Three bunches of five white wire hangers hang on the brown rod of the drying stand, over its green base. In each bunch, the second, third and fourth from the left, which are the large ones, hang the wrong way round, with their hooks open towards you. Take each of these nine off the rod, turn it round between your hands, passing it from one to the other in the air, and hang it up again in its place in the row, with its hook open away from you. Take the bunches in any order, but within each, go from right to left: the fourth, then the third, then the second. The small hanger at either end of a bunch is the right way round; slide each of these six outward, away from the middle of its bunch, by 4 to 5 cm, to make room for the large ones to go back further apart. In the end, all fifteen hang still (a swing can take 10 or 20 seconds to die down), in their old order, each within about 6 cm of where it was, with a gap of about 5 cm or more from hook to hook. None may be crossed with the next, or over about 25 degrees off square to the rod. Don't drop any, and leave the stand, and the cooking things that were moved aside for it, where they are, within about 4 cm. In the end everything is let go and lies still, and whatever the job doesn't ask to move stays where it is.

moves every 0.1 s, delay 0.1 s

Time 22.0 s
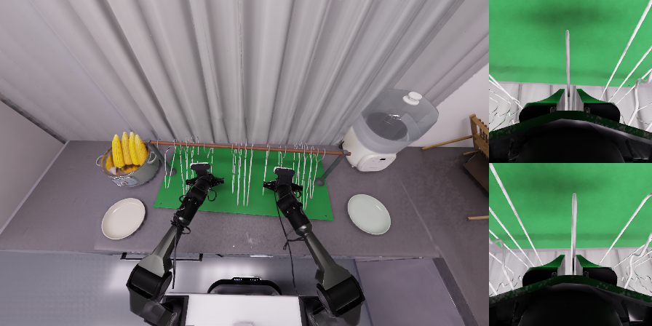C558 R542677340510568573401501513013 L457678345497570571400499496013

R502462480502499502508 L505459481504501503508
R507462480504499504508 L508458481507501504508
R521471484503500502500 L518471486508501505500
R534482488502501499500 L526484491508500505500
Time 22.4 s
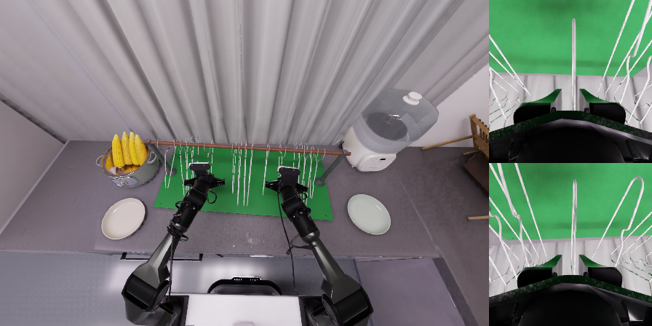C558 R544663334507565576401497513020 L461666339496566575400497498021

R547496491499502495500 L535492495510501504500
R553503494498503492500 L540495496511501504500
R556503495499503491500 L542503499510503502500
R557500494500502492500 L542509501508504500500
